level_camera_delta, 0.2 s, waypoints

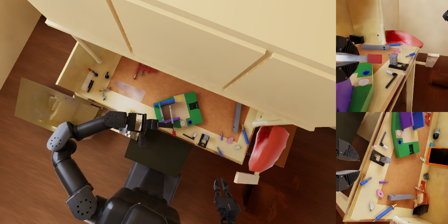R 281 924 -264, 1 65 76, 100 0 -2, 18. L 24 969 31, 89 44 -6, -44 90 5, 12. Camera 1126, 0 99 12, 100 0 0

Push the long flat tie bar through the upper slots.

R500500500500500500501 L503500499503504500488
